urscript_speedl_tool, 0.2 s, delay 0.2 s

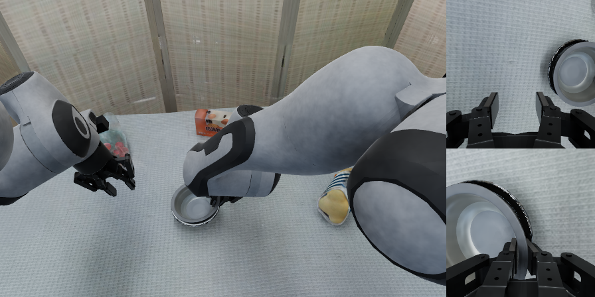R -26 721 455, -25 97 0, 97 25 -5, 7. L -254 613 428, 26 96 5, 94 -27 20, 40. Camera 794, -1 75 67, 100 1 0

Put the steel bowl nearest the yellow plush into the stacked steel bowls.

speedl(in_tool([0.001, 0.003, 0.000, 0.00, 0.00, 0.00]), a=5) # right
rq_move(255) # right
speedl(in_tool([0.006, -0.002, 0.005, 0.00, -0.01, 0.00]), a=5) # left
rq_move(136) # left
